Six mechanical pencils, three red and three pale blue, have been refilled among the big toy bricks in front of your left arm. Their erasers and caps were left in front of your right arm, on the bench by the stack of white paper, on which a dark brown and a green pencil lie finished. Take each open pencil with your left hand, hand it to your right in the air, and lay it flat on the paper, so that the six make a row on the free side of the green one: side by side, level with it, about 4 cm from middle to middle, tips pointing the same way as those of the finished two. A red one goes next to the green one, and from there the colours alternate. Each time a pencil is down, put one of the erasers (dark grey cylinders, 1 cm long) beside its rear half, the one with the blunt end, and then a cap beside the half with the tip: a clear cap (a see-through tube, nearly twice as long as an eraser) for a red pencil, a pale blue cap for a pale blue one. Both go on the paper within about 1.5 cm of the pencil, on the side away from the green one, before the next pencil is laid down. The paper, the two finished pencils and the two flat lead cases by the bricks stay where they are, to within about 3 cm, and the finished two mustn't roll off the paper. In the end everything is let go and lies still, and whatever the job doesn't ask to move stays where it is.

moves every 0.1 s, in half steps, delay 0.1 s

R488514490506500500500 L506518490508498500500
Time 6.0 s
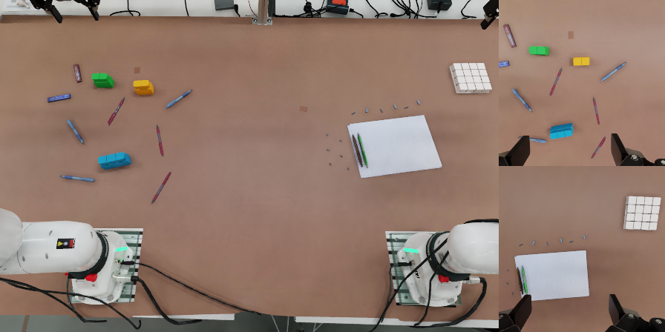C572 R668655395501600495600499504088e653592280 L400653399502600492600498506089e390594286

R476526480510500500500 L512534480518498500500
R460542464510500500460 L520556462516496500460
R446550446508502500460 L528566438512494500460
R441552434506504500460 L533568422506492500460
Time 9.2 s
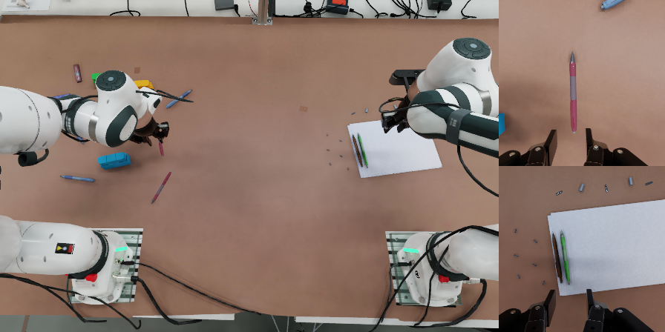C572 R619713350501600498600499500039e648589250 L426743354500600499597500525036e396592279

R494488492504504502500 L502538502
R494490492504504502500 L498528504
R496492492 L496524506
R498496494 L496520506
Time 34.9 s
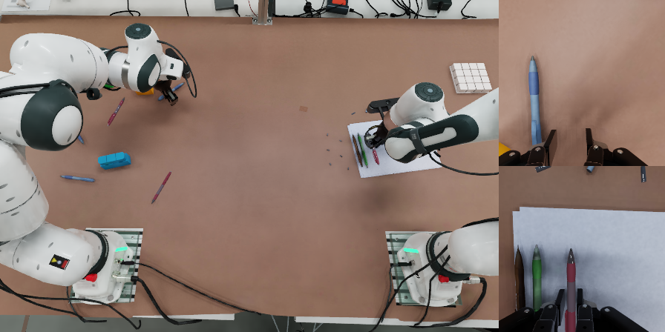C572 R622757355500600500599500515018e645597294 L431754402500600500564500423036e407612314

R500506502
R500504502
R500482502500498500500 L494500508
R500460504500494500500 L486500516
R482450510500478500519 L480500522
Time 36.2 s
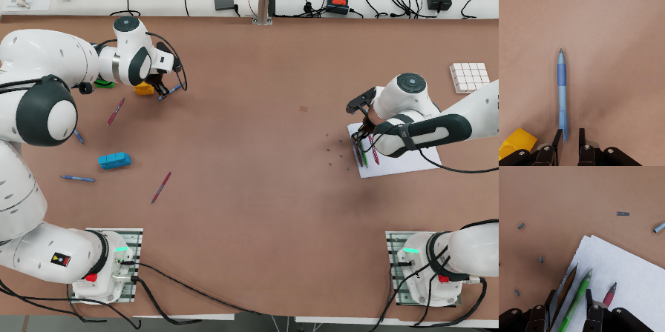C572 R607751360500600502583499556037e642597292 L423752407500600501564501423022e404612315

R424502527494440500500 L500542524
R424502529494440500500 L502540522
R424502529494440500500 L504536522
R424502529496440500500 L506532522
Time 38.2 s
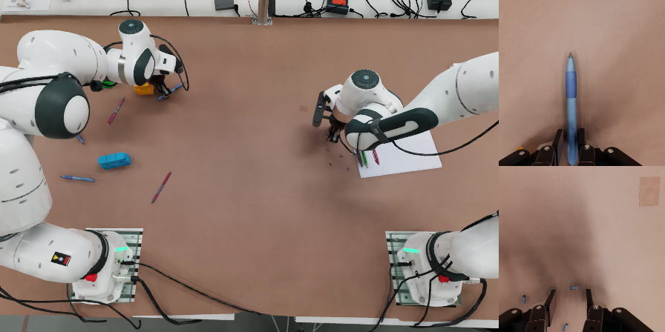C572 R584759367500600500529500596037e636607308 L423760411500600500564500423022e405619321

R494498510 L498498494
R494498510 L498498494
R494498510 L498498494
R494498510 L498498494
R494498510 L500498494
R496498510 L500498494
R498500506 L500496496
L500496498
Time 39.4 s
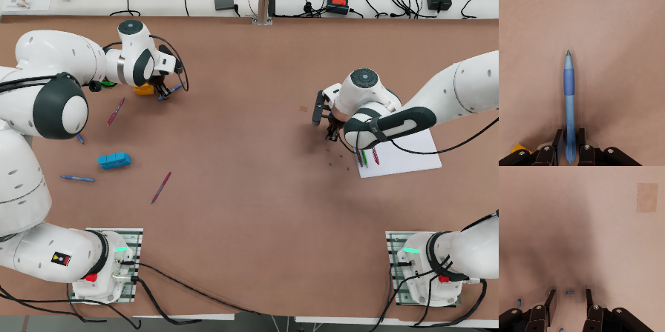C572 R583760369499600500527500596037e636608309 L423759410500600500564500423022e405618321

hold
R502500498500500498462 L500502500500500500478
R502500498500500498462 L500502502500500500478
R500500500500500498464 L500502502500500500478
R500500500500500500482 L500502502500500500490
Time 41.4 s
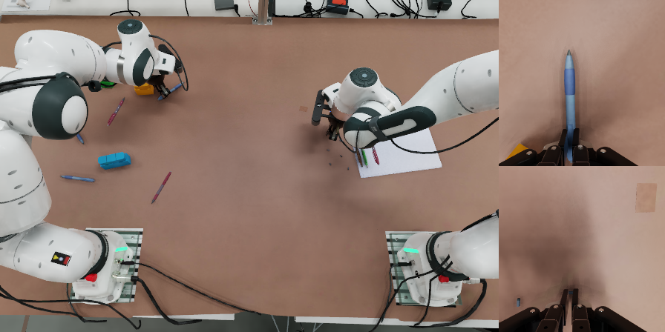C572 R583759369500600500526500597008e636607308 L423758411501600501564500423010e404617320

R564442463498482500491 L498386494498498502490
R586456449498482502491 L496380490498496502490
R598470439500482502491 L498382486496490502490
R601478435500482502491 L500388482496486504490
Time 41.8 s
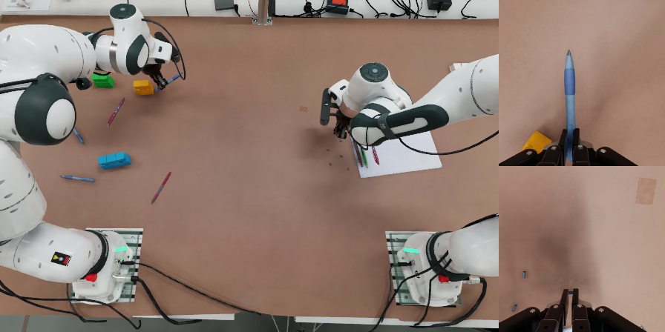C572 R590753368501600499516501599008e640603303 L424744412502600501564500423010e403612314

R597480435502482502491 L510396478496482504490
R592480437502482502491 L520402476498480504490
R592480439502482504491 L542414468498478498490
R592480441504482502491 L558424462496478492490
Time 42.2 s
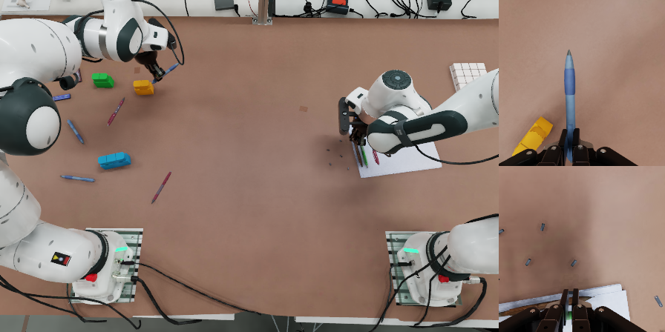C572 R604753361501600498505502600008e644599297 L426729411503600501569499428010e401606308

R596480443504482502491 L572442453494478482490
R596480443506482502491 L578458447494478474490
R594480443506482502491 L580476443494478470490
R594482445506482500491 L578488443494478470490
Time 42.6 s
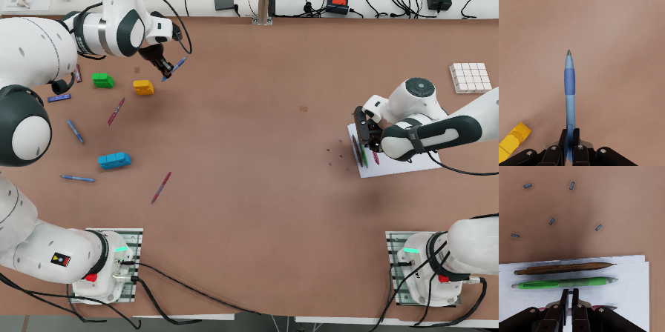C572 R616753354499600497494503600008e646596291 L438721407513599500575490434010e401603303

R572482459506488498491 L552492456496484478490
R558490464506492498491 L544496460496486480490
R546496472506494498491 L540494466496488482490
R536498476506496500491 L532492472498490484490
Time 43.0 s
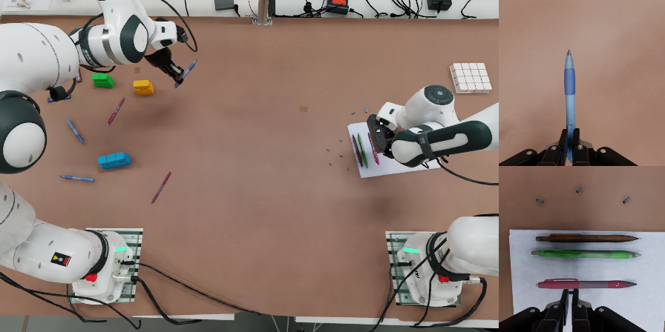C572 R626753349500600497486503599008e647594286 L449721401526596499578478441010e401601301

R528504482 L530492472498492486490
R522506488 L526492474498492488490
R518508492 L522492476498494490490
R516510494 L518492478498494490490
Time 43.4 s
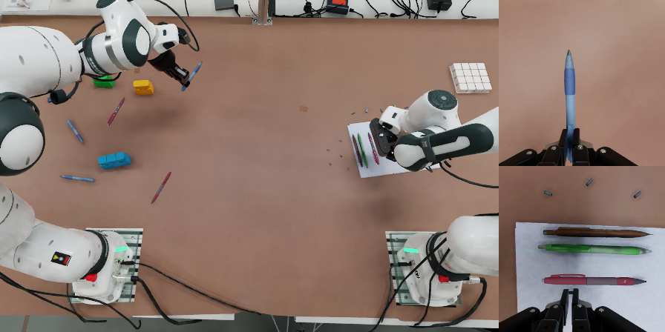C572 R628754347500600498484502599008e647593285 L454722398534594499578471444010e401601300

R512512494 L516490480498496492490
R506514492 L512490482500496492490
R504516492 L512490482500496494490
R502516492 L510490482500496494490
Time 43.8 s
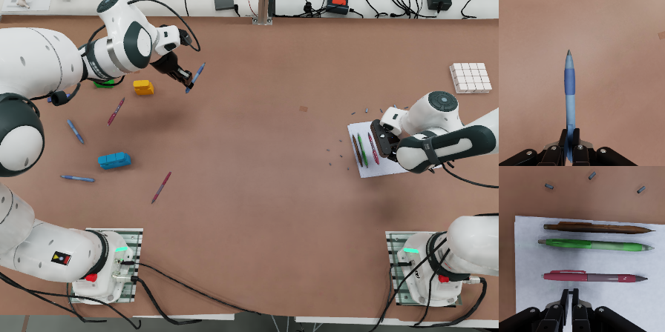C572 R629755347501600499483501598008e648594286 L457722397538593499578467446010e401601300

R500514492 L506490484
R500512494 L502490488
R498508494 L498490490
R498506494 L496488490
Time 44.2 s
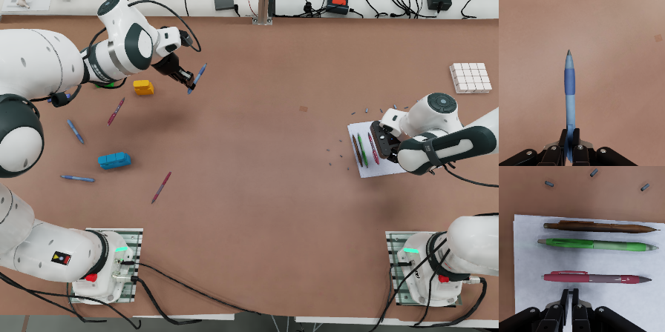C572 R629756347500600499483501599008e649594288 L459722396539592499578466447010e401601299

R498506496 L496488490
R498506496 L498490490
R500506494 L498490490
R500506494 L498492492
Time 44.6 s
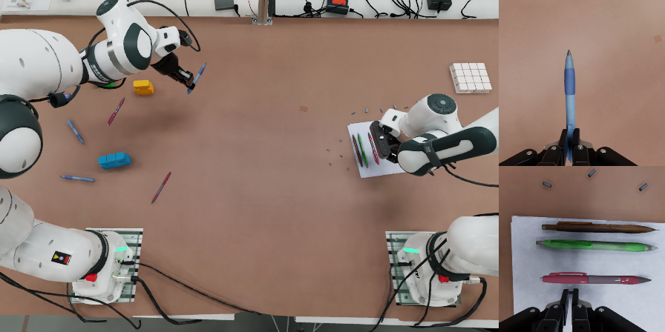C572 R629757347500600500484500599008e649595288 L459721396540592499578466447010e401600299

R500504494 L498496496
R500502498
R500502500
L502504502
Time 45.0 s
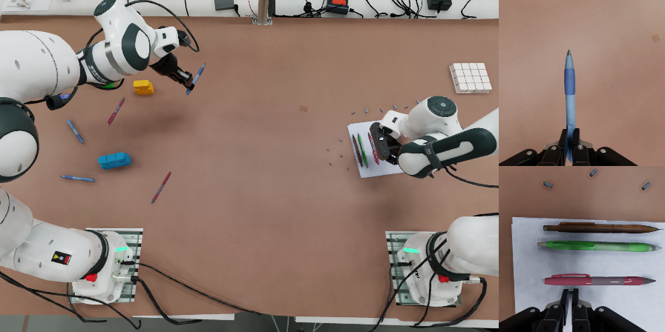C572 R629757346500600500485500599008e649595289 L458720395540592499578466447010e400599297

L502504502
L502502502
L502502504
L502502504
L502502504
L502502504
L502502502
L502502502
L502502502
L502502504
L502502504
L500502504
L500502504
R500500502500498500514 L500502504
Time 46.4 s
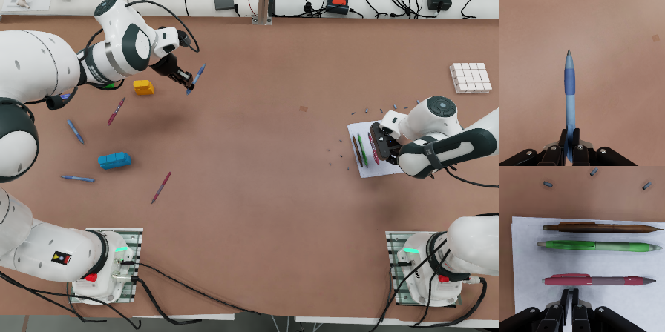C572 R629758346500600500485500599008e649595289 L458720395540592499578466447010e400599297

R500500502500498500507 L502502504
R500500502500498500507 L502502504
hold
hold
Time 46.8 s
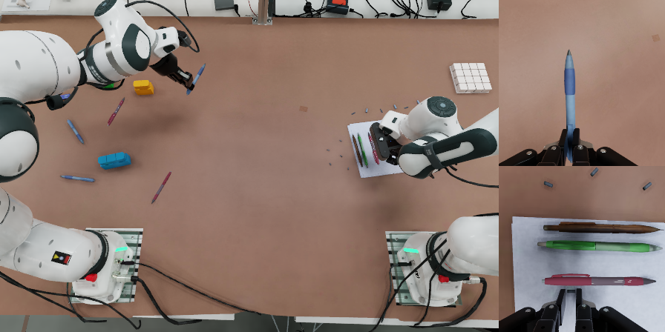C572 R629758346500600500485500599015e649595289 L458720395540592499578466447010e400599297

hold
hold
hold
hold
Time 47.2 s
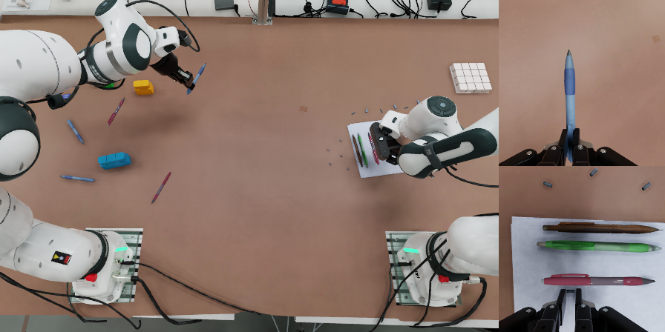C572 R629758347500600500485500599015e649595289 L458721395540592499578466447010e401600298

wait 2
R500480498500502500500 L516500490498498494490
R500460498500504500500 L532502482496494488490
R494452516500520500522 L556504470494490478490
R492446534500536498522 L572508463492488472490
R490452550500548496521 L578512457492488468490
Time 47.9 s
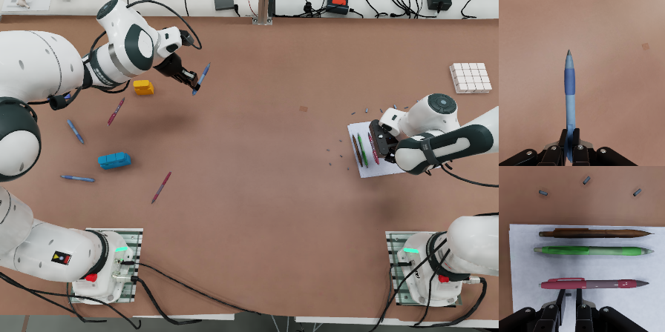C572 R627756348498600500489500599023e648595288 L465720394547588499577458452010e401600298

R482464560500556496507 L576514453492488468490
R474476562498558498500 L574514453492488468490
R467486564498558498500 L574514453490488470490
R463496566496558498500 L574512453490488470490
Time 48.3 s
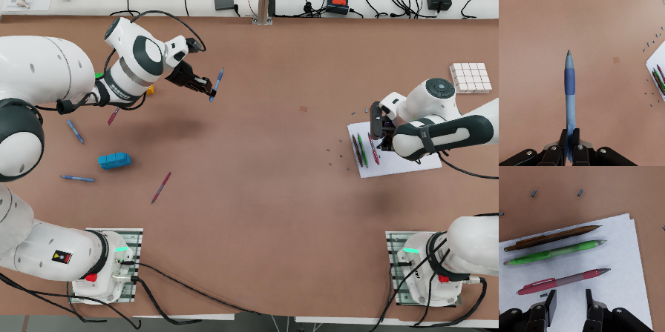C572 R625750358499600501514499599037e648594288 L479721388563578498570442459010e402601299

R463504568496558500500 L574512453488488470490
R463506572496558500500 L574512455488488468490
R465508572496558500500 L574512455488490468490
R465506574496558500500 L568512457488492470490
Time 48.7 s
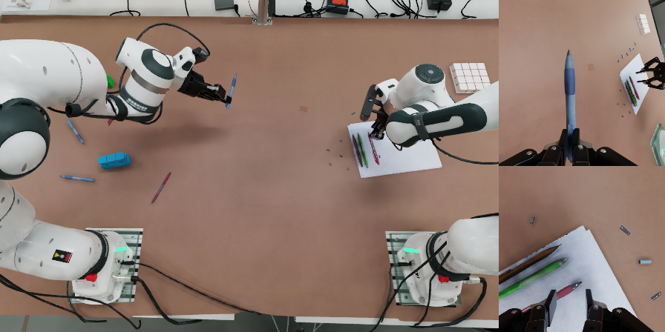C572 R620750368499600501542499591037e648597294 L493721382576565499561428468010e404602302

R463504574496556500500 L564510457488494472490
R463502574496556500500 L552506462488496476490
R463500574498556498500 L544504468490496478490
R463502572498556498500 L534502476492498482490
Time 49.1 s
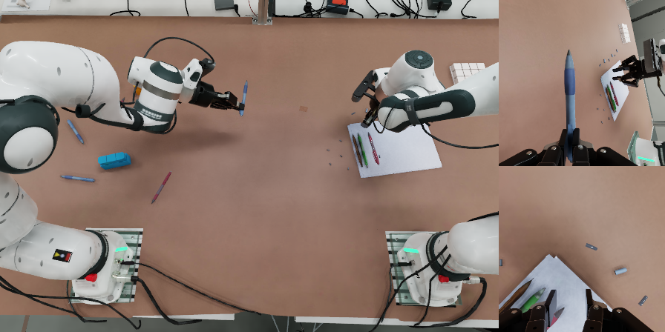C572 R616751379499600501565500576037e647601302 L503723376584554499552418476010e405605305

R465504566498552498500 L526500482496498486490
R472504552498540500500 L518500486498500490490
R478514536496534500500 L514498490498500492490
R484520524496530500500 L512498490498500492490
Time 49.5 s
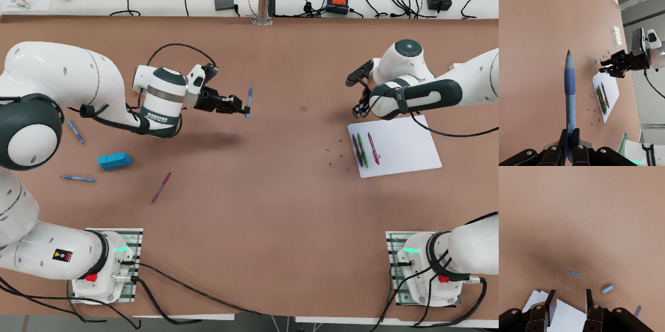C572 R612752388500600501581500559037e645605308 L507723374587549499548415479010e406606306

R486518514496526500500 L510498492498500494490
R488518506498518500500 L506498494
R488514504498512500500 L504500494
R488508502500508500500 L502498496
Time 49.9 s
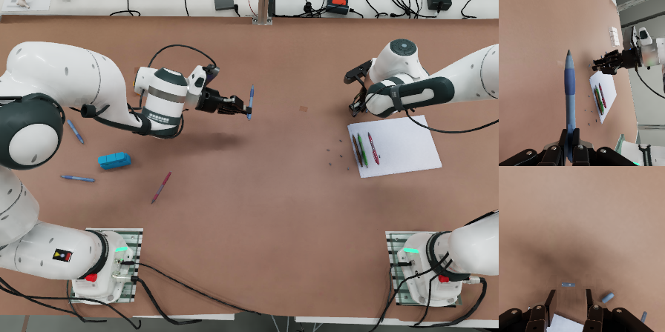C572 R611756390500600500586500550037e644608311 L508723373588548499546414480010e406606307

R488504504 L500500496
R488504506 L500500494
R490502506 L500500496
R490502506 L500500496
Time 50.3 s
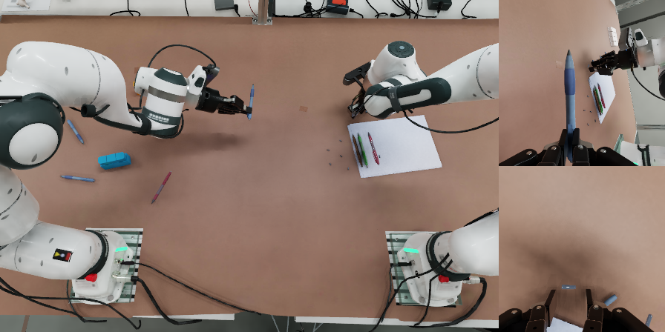C572 R611758389500600499587500549037e643610313 L509723373588547498546413480010e406606307

R490500506 L500500496
R490498506
R488496506
R488494506
